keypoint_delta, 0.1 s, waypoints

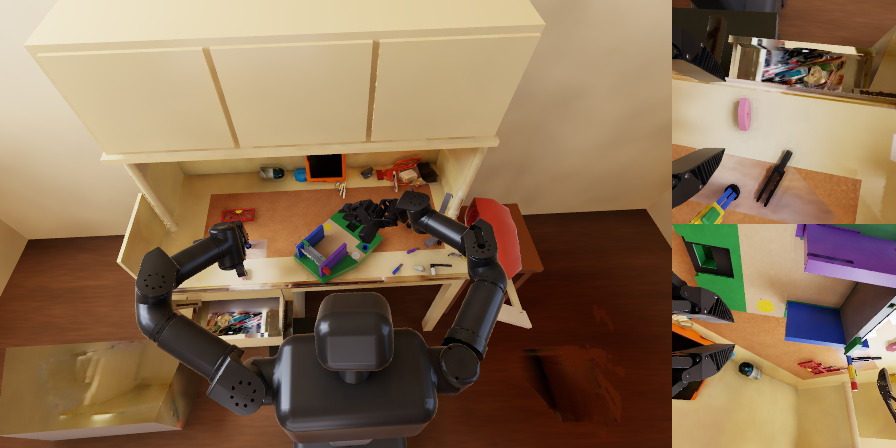R 16 1115 792, -72 57 40, -50 -82 28, 25. L -353 1181 606, 0 100 -1, -19 1 98, 73. Camera 1249, -1 83 55, 100 1 0

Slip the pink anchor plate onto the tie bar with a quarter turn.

R500500499497496502502504500 L500525500499500504501500496
